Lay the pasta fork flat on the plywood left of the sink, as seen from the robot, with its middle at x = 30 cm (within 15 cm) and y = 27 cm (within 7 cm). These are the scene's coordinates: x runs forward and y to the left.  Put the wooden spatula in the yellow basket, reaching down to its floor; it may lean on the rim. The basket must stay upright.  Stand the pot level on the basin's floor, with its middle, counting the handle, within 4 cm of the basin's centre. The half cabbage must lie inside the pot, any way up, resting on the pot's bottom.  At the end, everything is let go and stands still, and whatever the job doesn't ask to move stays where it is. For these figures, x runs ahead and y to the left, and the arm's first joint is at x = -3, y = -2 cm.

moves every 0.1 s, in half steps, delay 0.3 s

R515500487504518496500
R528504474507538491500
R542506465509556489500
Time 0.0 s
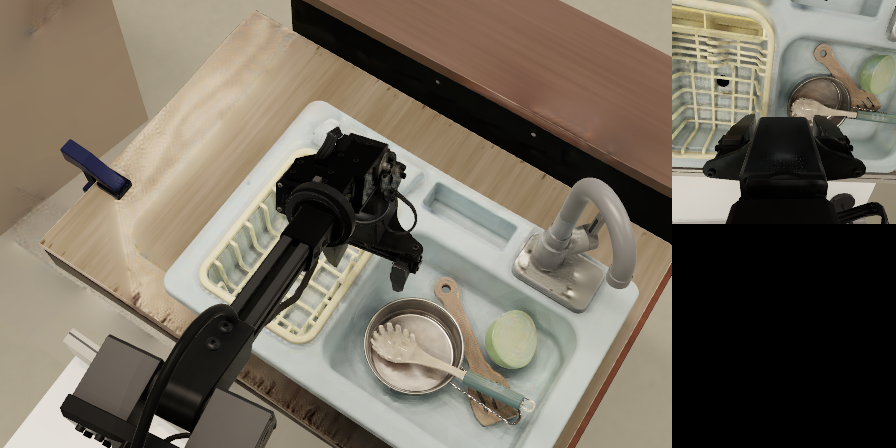C564 R508682327506599488411511544056

R545510461509566491500
R547510459509568489500
R547510457509566489500
R547510459509566489484
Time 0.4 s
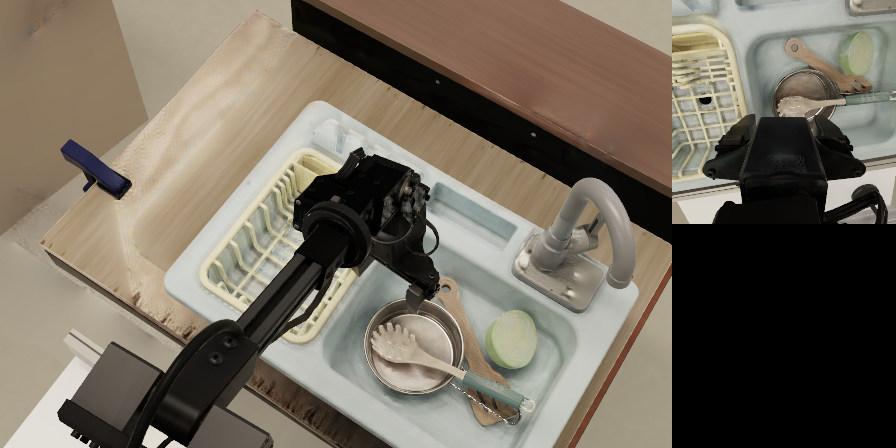C564 R515683322508599490429513569056

R547510457509568487484
R547518455507566489485
R547528455506564494492
R543522461507566491500
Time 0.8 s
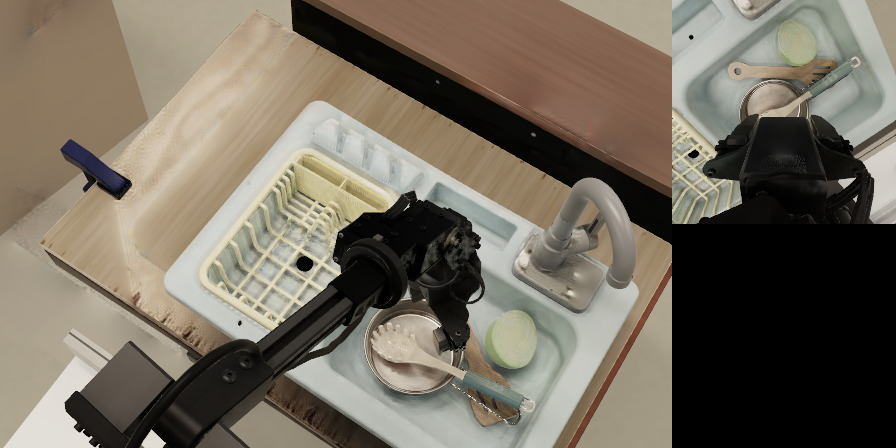C564 R525685314512599491472512595045

R537516463507568489500
R530518472507562489500
R522530476507556491500
R509532487504530496500
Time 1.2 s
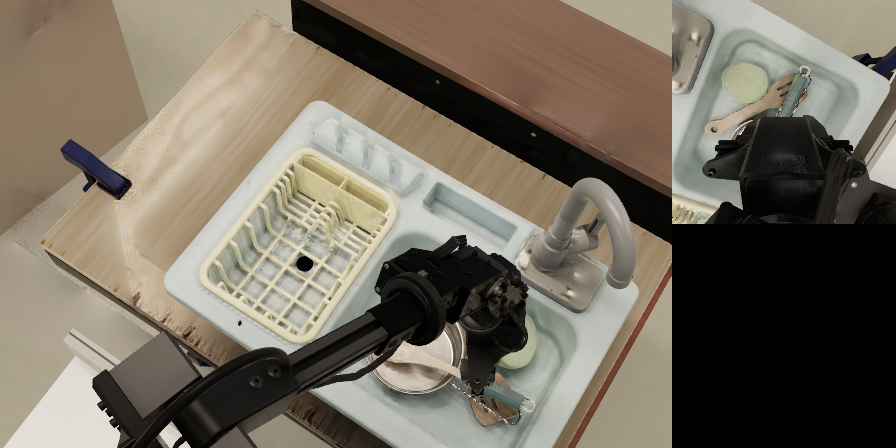C564 R534687306515598491515507599034

R500532494502508500500
R498520498
R496510496
R498504498
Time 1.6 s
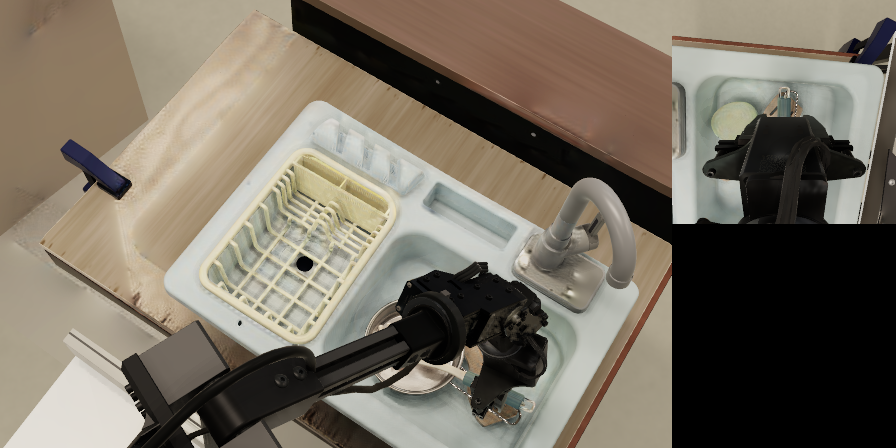C564 R539692302518598489550500586034

hold
R498504498
hold
hold
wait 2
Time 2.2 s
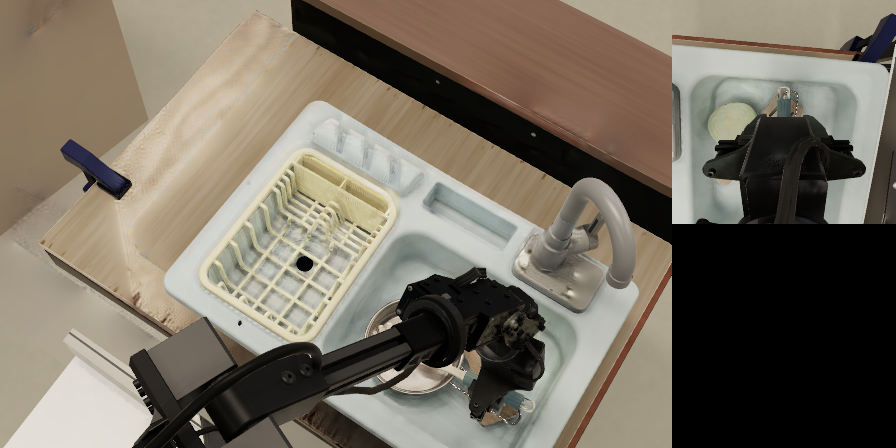C564 R539694302518598490551500586034

R500518504
R500534506500498502500
R498534502
R496526500
R498514500498498500466
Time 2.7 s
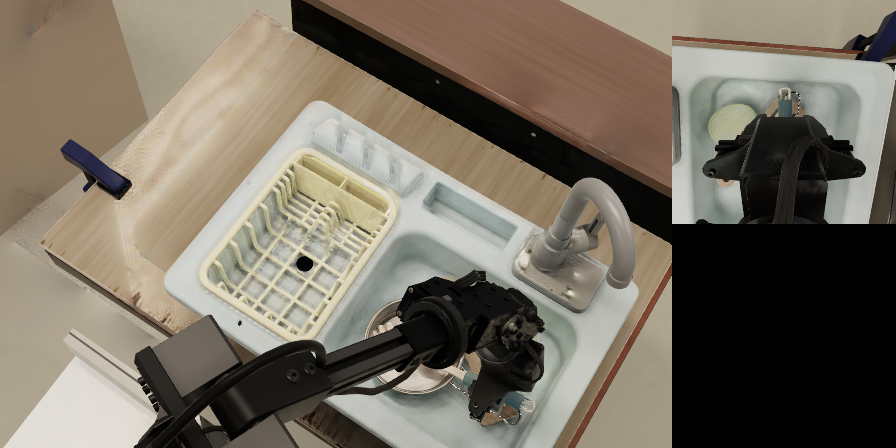C564 R539696302518598490551499586034

R498504500498500500466
R498500502500498498481
R498500500500498500487
R500500500500498500487
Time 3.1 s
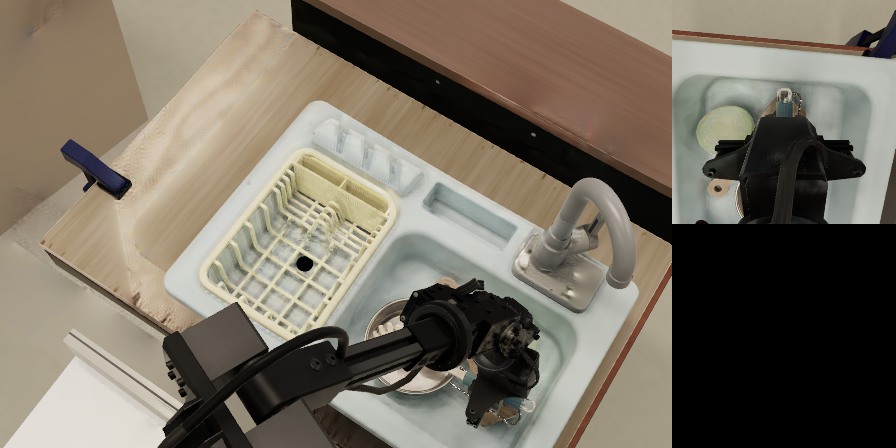C564 R539700302517598490551500586016

R500500502500498500487
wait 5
R506484500
R510468499502502498490
R502462504502496500490
R497456510502490504490
R489454519500484506490
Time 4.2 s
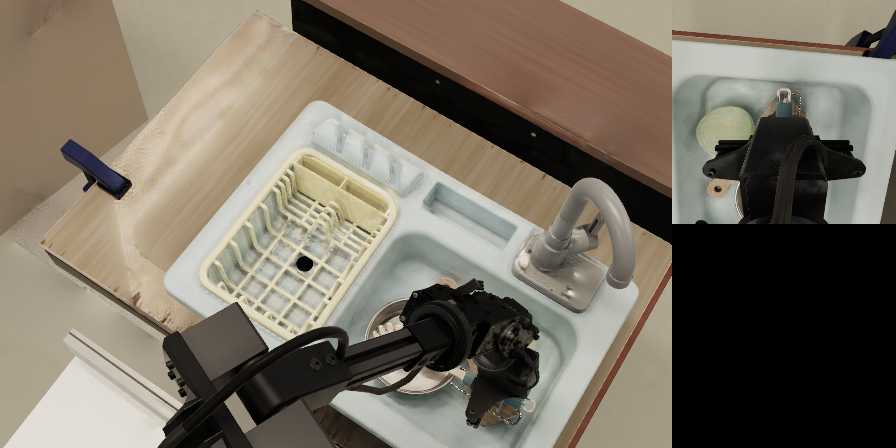C564 R539700302518598490551500586014

R484452527500480506490
R471448540503472510490
R462446551503464512490
R443456566501464508490
